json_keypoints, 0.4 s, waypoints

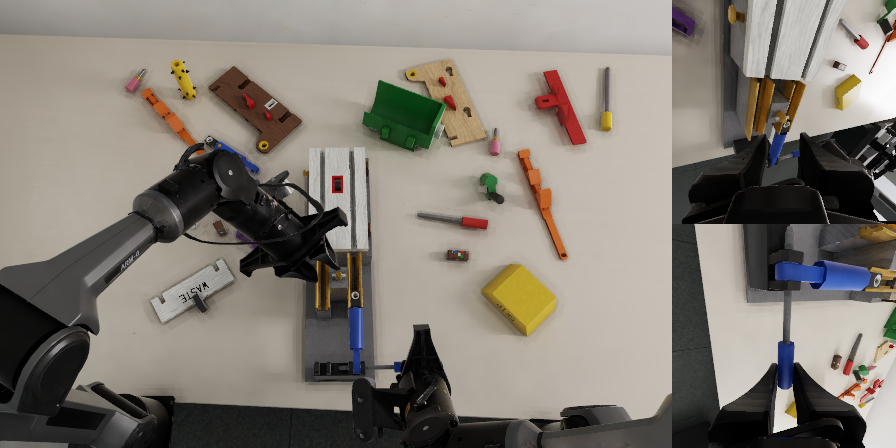R 93 -92 85, 49 -3 -87, 87 7 49, 14. L 217 49 142, -19 -55 -82, 32 -82 48, 32. Camera -3 12 840, 38 3 -93, 5 -100 -1
{"right": {"points": [33.9, -89.0, 189.9, 78.3, -93.4, 77.2, 107.5, -90.9, 93.7]}, "left": {"points": [240.1, 114.1, 239.9, 225.7, 27.3, 154.3, 209.3, 69.8, 129.6]}}

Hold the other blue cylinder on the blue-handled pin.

{"right": {"points": [35.2, -88.9, 190.1, 84.7, -92.4, 80.4, 102.1, -91.1, 90.0]}, "left": {"points": [286.5, 121.0, 250.9, 284.0, 48.7, 151.6, 259.4, 92.3, 134.5]}}
